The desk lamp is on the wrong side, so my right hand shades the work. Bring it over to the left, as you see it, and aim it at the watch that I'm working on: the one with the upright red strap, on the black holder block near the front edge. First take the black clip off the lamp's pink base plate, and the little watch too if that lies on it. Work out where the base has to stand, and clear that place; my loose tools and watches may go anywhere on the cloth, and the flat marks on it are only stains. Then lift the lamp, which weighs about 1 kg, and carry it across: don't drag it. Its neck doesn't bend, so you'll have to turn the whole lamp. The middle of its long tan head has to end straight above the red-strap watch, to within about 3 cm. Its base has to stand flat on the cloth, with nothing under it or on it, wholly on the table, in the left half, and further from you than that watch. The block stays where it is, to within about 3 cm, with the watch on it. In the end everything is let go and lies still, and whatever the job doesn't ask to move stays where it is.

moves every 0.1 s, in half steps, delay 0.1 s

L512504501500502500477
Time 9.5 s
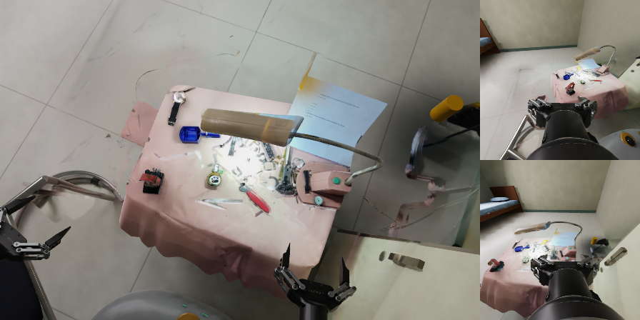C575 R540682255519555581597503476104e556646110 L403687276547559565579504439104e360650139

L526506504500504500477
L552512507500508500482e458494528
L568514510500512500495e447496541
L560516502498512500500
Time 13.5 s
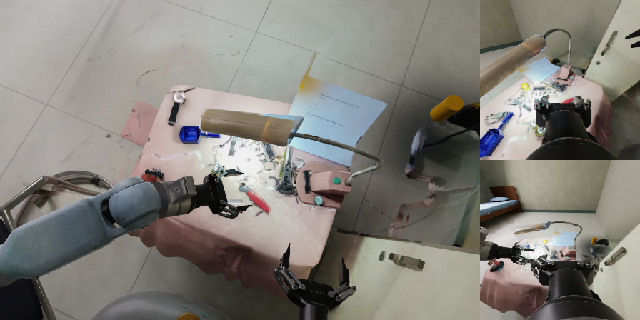C575 R540682255519555581597503476104e556646110 L511716291575563521525503403081e372667239

L539520512500506502500
L553526511500510502500e547486545
L569526514500512500500e563484552
L537520514500506502500
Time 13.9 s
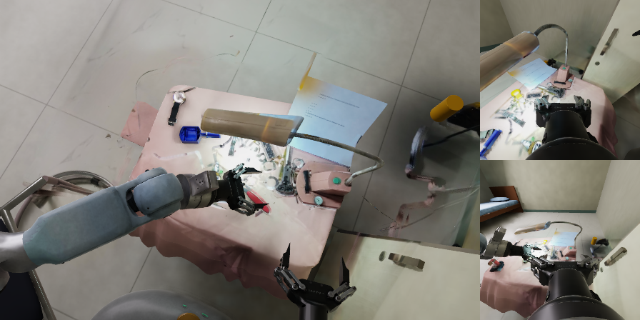C575 R540682255519555581597503476104e556646110 L522720293576563516519503402081e382666245

L537524512500506502500
L553530511500510502500
L563530512500512502500
L537520514500508502500
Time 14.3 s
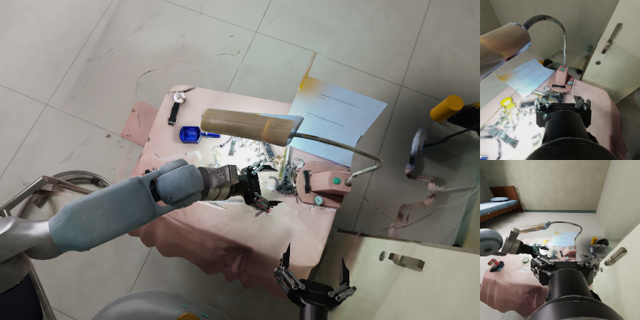C575 R540682255519555581597503476104e556646110 L532725295577563511512502401081e392665250

L527522516500506502500
L529522512
L534520506500506502500e541482522
L528516506e533480522
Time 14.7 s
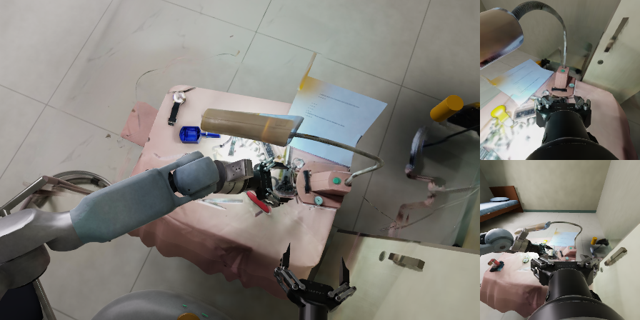C575 R540682255519555581597503476104e556646110 L538728296577563507508502400081e401663253

L517514513502504502500
L514512507
L512510503500502500500
L512506503
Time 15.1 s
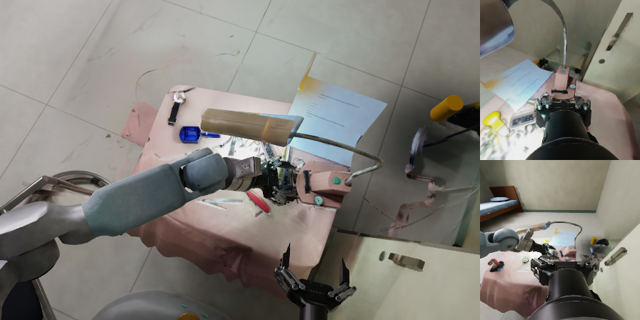C575 R540682255519555581597503476104e556646110 L541730298577564506506502400081e406660256

L512506505500504500500
L512506503e517486513
L510508505
L506506504
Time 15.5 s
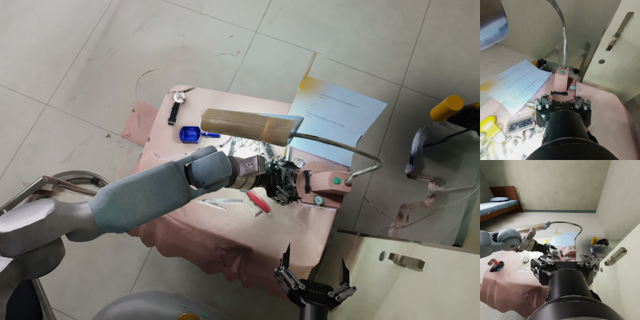C575 R540682255519555581597503476104e556646110 L543732298577564505504502400081e408659257

L504502502
hold
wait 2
L502502502
L504506502
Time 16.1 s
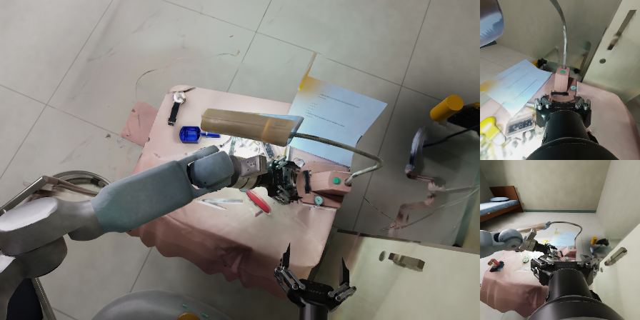C575 R540682255519555581597503476104e556646110 L544732298577564505504502400081e410659257

L506510502
L508510502500500498500
L508510502
L502508500
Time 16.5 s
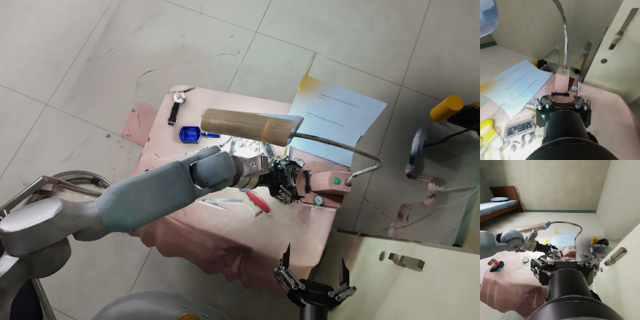C575 R540682255519555581597503476104e556646110 L546734299578563505505503400081e412659257

L504508500500500498500
L506510500
L504512500e508494504
L502512498498500498500e506492506
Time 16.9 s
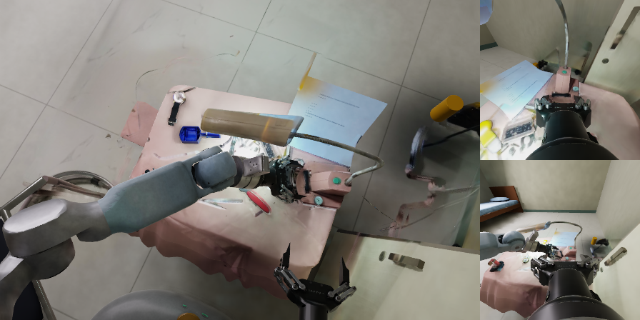C575 R540682255519555581597503476104e556646110 L547735299578562505505502400081e413659256

L500510502
L498510504
L500508500
L498508500
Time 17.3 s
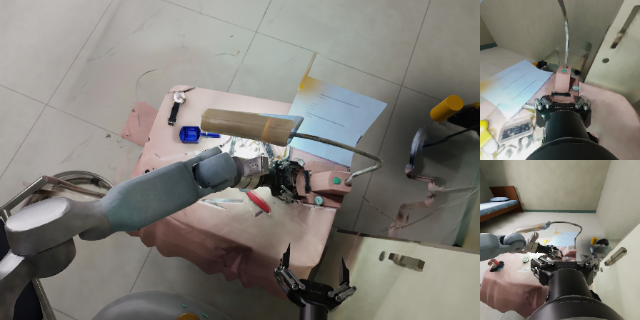C575 R540682255519555581597503476104e556646110 L547736299579561505505502400081e414658257

L500500500
hold
hold
hold
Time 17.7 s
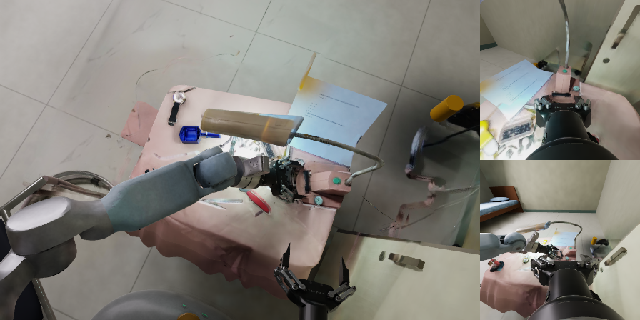C575 R540682255519555581597503476104e556646110 L547736300579561505505502400081e414658257

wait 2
L500502498
L500502498500500498470
L500502500500500498470
L498504498500500500478
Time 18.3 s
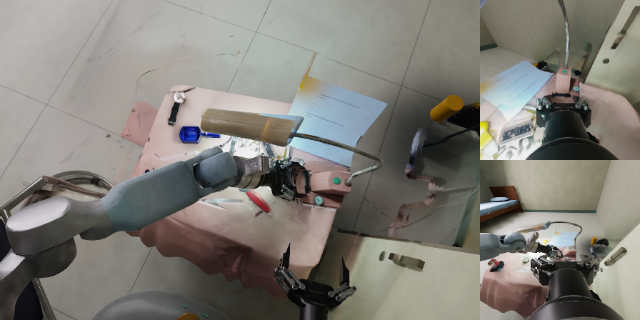C575 R540682255519555581597503476104e556646110 L548735300580560505505503400064e414658257

L496506498500500502488
L498506498500500502488
L498506498500500500488
L494490500
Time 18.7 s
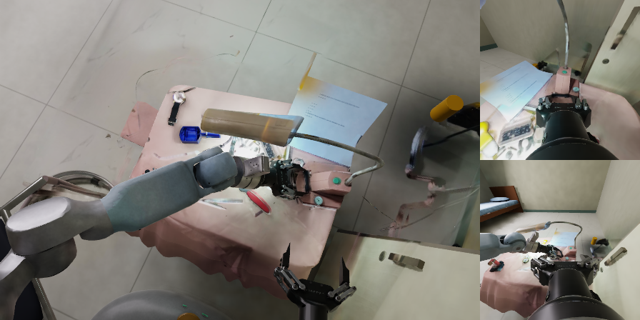C575 R540682255519555581597503476104e556646110 L548735299580560505505503400064e413658257

L492476500
L480460501
L470452500
L480466501
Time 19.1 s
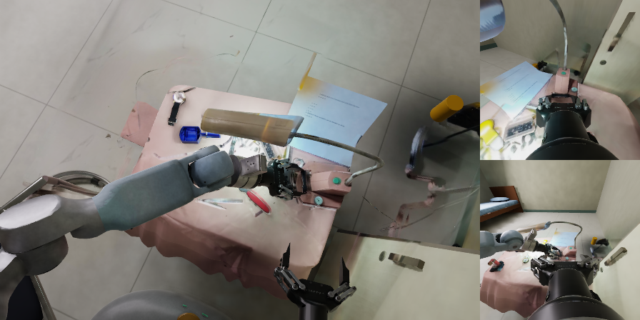C575 R540682255519555581597503476104e556646110 L543730300579561505505503400064e409658258

L496486496
L504498494
hold
hold
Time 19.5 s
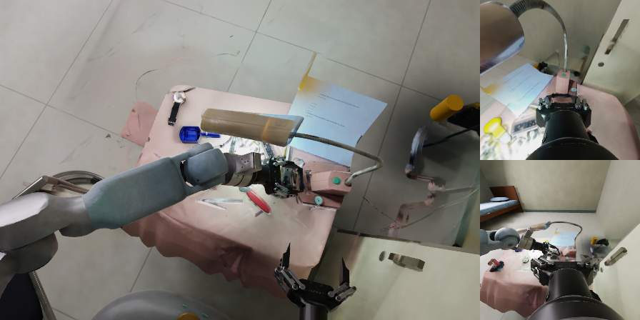C575 R540682255519555581597503476104e556646110 L543728299579561505504503400064e405657259

hold
L500500492
L499500486500498500490
L498498470500496500490
L494496460500494500490
L497496444498494500490
